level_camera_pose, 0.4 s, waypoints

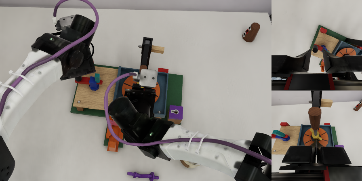R 49 746 363, 11 34 93, 99 0 -12, 0. L -140 718 417, -14 85 52, 96 -2 29, 45. Camera 863, 4 90 44, 100 -4 0
R512687341511534593599500488000 L465679354486585552596498529045

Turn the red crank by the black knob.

L464683353487586548596499528045
